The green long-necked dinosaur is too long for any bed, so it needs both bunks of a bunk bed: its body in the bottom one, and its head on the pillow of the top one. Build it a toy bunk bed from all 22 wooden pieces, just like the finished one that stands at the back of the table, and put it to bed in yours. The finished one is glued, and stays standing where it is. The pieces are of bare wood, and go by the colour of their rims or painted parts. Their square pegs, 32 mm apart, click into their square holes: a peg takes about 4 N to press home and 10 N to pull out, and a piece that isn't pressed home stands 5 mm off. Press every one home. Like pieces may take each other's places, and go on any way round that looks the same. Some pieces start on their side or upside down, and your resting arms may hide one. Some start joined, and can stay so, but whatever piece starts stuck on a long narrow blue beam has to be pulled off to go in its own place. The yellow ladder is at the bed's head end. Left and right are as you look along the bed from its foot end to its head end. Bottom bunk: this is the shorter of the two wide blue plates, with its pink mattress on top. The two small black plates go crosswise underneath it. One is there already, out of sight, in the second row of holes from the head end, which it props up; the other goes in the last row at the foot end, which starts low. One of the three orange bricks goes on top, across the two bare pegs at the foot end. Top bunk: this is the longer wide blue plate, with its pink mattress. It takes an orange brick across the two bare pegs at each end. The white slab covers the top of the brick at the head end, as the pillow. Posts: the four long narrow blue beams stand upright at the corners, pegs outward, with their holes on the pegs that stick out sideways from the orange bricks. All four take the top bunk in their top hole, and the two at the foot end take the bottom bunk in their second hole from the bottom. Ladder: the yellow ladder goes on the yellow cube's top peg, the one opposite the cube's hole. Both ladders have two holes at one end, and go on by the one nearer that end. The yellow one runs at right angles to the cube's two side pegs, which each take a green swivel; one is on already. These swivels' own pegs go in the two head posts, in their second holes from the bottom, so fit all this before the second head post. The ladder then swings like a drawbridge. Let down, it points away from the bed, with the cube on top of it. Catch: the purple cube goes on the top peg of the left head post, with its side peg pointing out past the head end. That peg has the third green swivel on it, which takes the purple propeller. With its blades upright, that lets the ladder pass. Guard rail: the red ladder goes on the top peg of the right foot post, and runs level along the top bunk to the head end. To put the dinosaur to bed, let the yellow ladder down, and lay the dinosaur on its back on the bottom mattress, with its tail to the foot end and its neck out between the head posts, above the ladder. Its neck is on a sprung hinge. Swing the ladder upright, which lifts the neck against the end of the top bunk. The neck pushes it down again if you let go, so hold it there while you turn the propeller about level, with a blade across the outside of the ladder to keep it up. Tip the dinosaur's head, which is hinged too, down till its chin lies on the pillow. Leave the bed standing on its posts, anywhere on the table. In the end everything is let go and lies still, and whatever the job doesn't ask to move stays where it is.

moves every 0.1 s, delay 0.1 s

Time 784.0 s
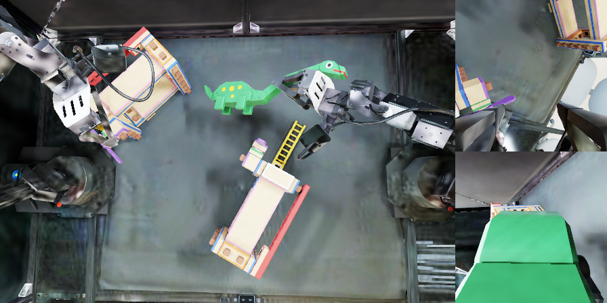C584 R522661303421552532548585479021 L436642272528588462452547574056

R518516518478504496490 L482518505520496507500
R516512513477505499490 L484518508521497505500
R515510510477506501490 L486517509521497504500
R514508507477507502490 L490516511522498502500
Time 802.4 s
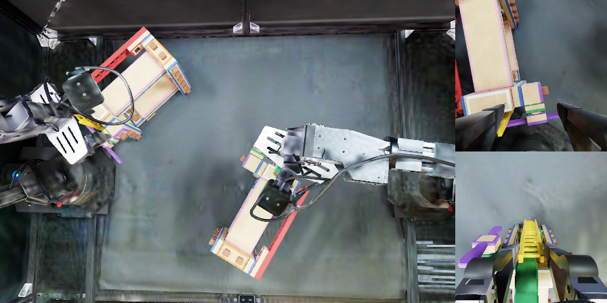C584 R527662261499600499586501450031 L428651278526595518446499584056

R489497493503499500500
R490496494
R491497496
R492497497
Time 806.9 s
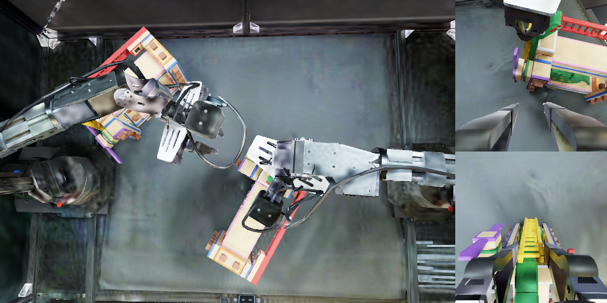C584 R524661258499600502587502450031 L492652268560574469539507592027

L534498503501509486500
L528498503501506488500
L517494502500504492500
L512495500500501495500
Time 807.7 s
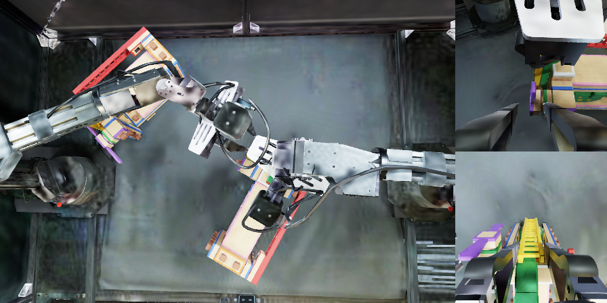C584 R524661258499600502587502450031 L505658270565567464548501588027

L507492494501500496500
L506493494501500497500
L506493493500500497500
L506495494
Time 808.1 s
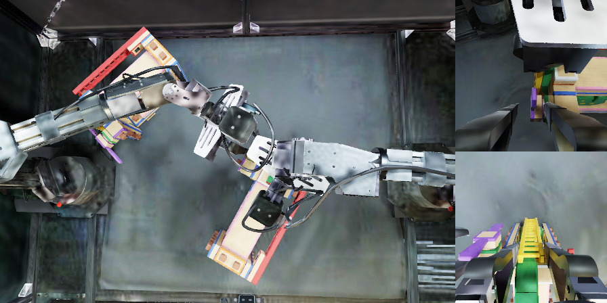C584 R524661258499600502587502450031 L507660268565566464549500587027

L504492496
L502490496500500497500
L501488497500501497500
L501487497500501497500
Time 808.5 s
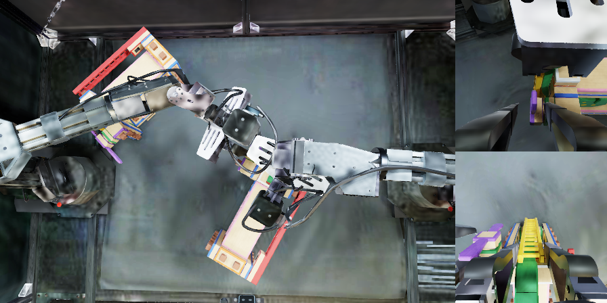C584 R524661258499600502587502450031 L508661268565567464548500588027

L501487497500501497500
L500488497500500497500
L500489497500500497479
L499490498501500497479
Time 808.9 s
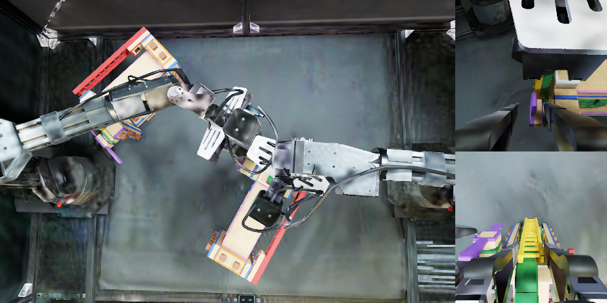C584 R524661258499600502587502450031 L509660268566566463549500587021

L499493499501500498490
L500496500
L500497501
L499497501
L499498500
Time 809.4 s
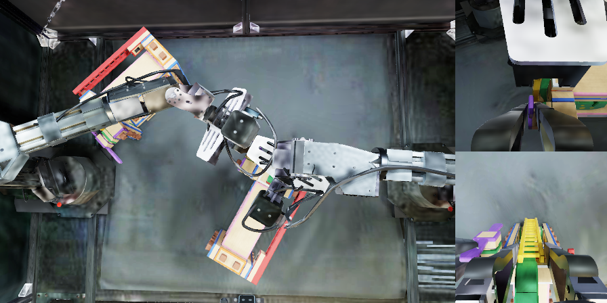C584 R524661258499600502587502450031 L509659267566565464549499587005

L500498500
hold
L500498500
L500498500
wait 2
L498499502
L495500503
L493501505
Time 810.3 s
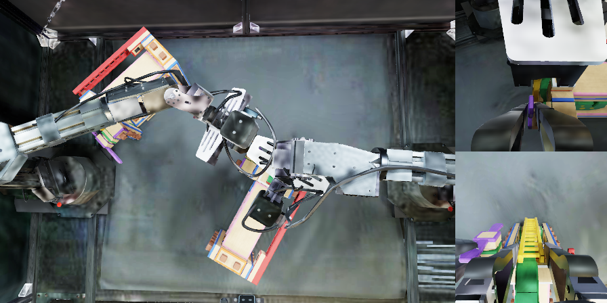C584 R524661258499600502587502450031 L508658267567565464549498587005

L491502506
L491503507
L492503507
L492504507
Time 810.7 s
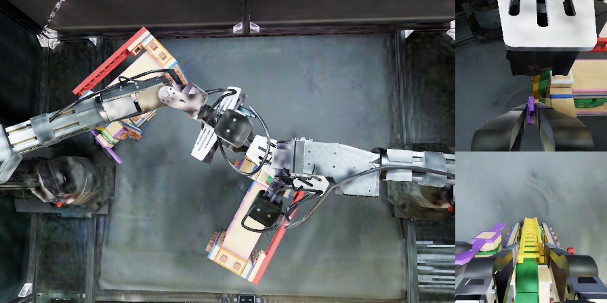C584 R524661258498600502587503450031 L506658267567564464549498587005

L492505508
L491507508
L491508508
L490509509
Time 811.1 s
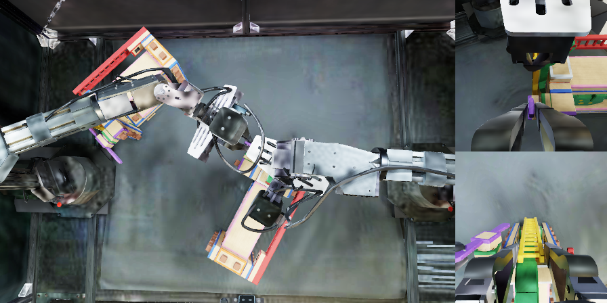C584 R524661258498600502587503450031 L504658269568564464549498587005

L490510509
L491510509
L491512509
L491513508
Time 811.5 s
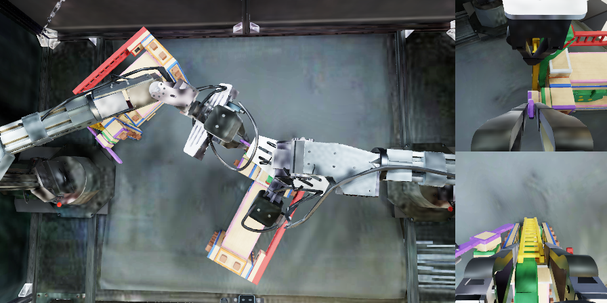C584 R524661258498600502587502450031 L502659270568563464549497587005

L491515508
L491515508
L491517508500500503500
L491518508500500503500
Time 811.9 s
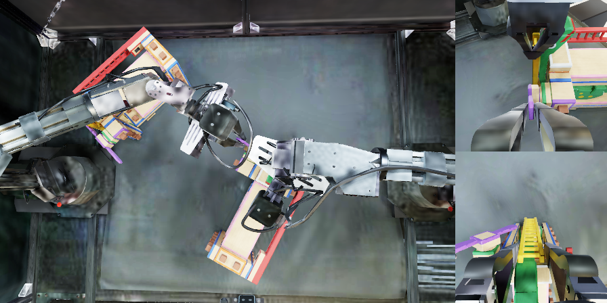C584 R524661258499600502587502450031 L501660270569563464549497587005

L493516507500500504500
L493517507500500504500
L493520507500500504500
L493522507500500504500
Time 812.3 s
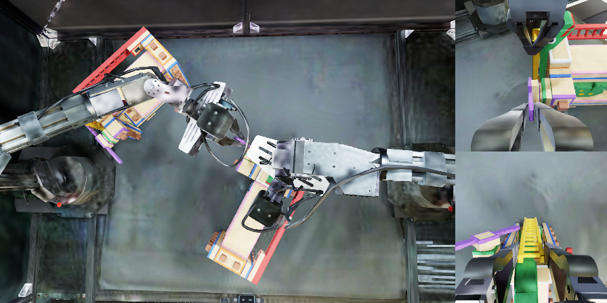C584 R524661258499600502587502450031 L500661271569562464549497587005

L492523507500500504500
L493524506500500504500
L493525505499500505500
L494525505499500505500
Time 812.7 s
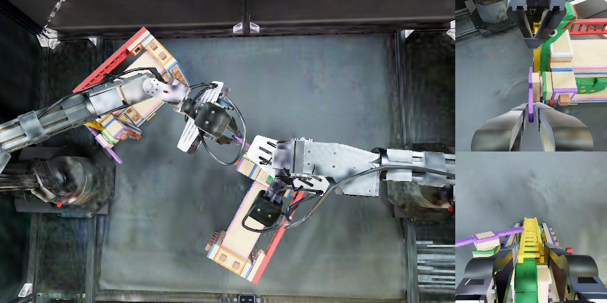C584 R524661258499600502587502450031 L499663272570562464549496587005

L494525504499500505500
L494524504500500505500
L495522503500500505500
L496520503499501505500
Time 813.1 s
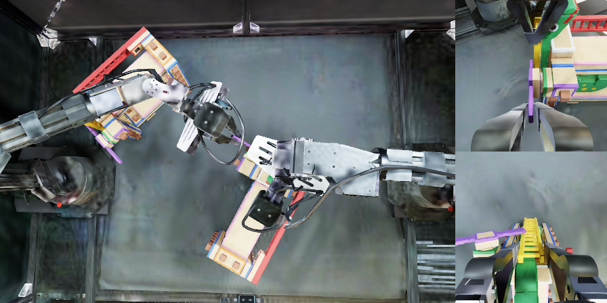C584 R524661258499600502587502450031 L498664272570562464548496587005

L496519503499501505500
L496520503499501505500
L496519503499501505500
L496516502500501504500
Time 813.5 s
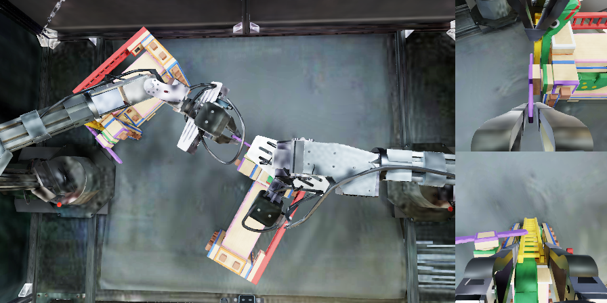C584 R524661258499600502587502450031 L498666273569563464549497587005

L497510501
L498506501
L499503500
hold
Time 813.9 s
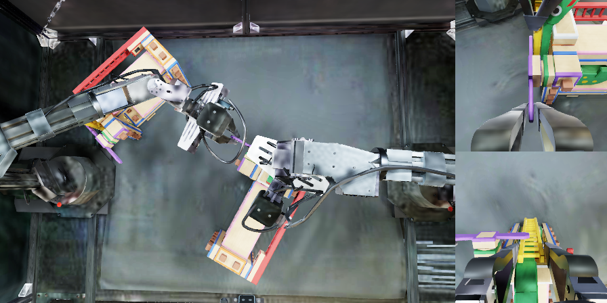C584 R524661258499600502587502450031 L498669273567564463549498587005

hold
hold
hold
hold
R500500500500500500514 L500500500500500500524
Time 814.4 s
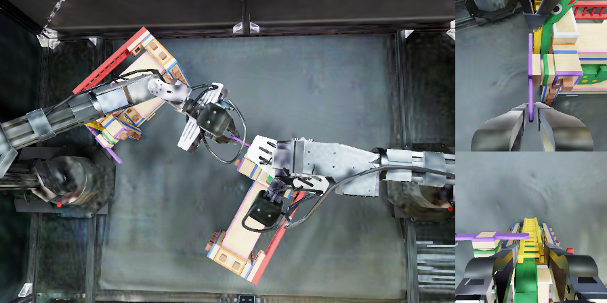C584 R524661258499600502587502450031 L497669273567565463549498587005

R500500500500500499514 L500500500500500500524
R500500500500500500510 L500499499500500500515
L501498499
R499500502 L501498499
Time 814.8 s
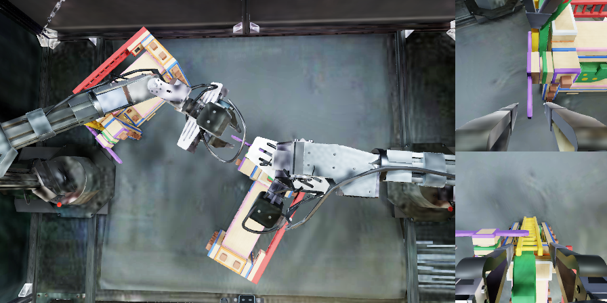C584 R524661257499600502587502451045 L497670274566565464549498587027

L501498499
R500501502 L501498499
R500501502 L493490503
L485482508
L487482508
R499487502 L484481511
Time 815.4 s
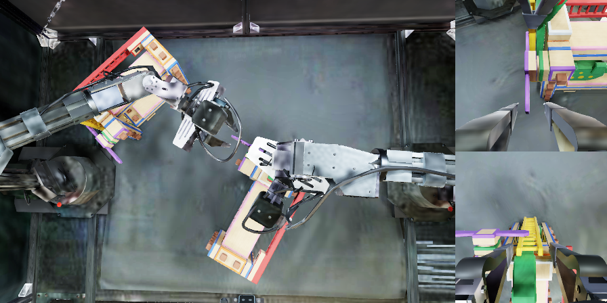C584 R524661257499600502587502451045 L494667274566565463550499587027

R497473503 L481478511
R499475505 L485481509
R502484506 L493488506
R504492507 L499493502
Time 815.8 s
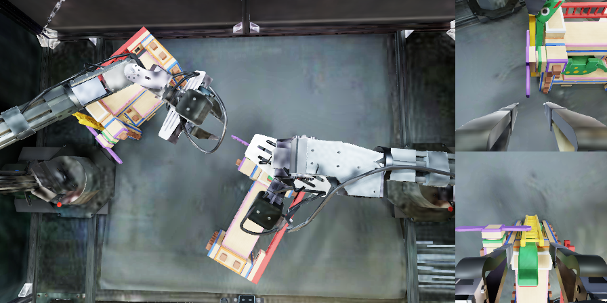C584 R523654258499600502587502450045 L489663277566565463550499587027

R504494507 L501494501
R504493507 L501494501
R504492507 L501494501
R504492505 L501495501
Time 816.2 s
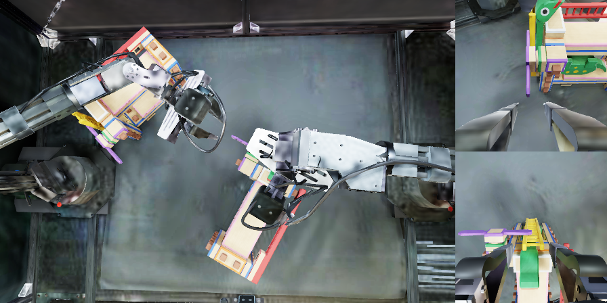C584 R524653260500600502587501450045 L489662277566565463550499587027

R502493503 L501497500
R501494501
R502495501
R502495501
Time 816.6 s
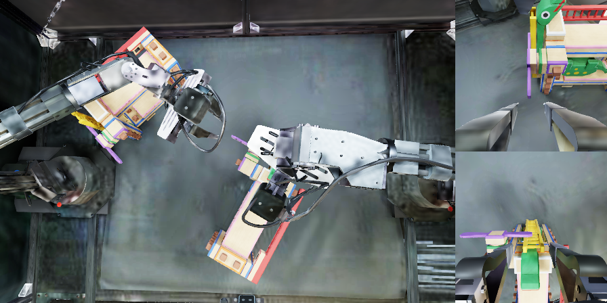C584 R525652261500600502587501450045 L489661278567565463549498587027

R502495501
R502496500
R501498501
hold
hold
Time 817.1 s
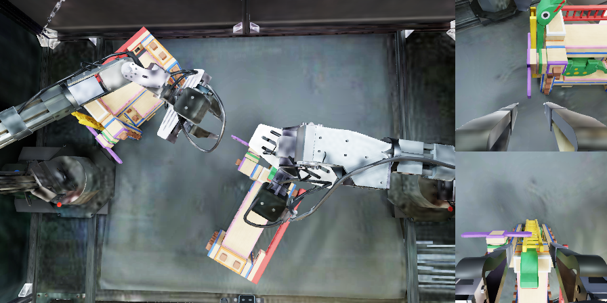C584 R525651261499600502587502450045 L489661278567565463549498587027

hold
hold
R500500499500500500462
R500500499500500500462
R500500499500500500474
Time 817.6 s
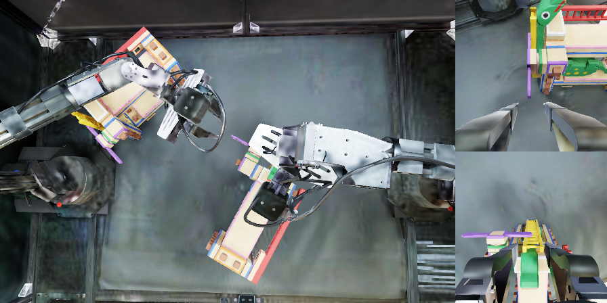C584 R525651261499600502587502450012 L489661278567565464549498587027

R500500499500500500494
hold
hold
hold
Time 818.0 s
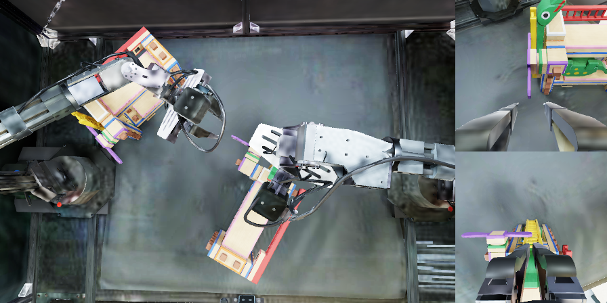C584 R525651261499600502587502450003 L489661278567565464549498587027

hold
R497500494
R493500488
R490500482
R488502479
R489504481
R490505484
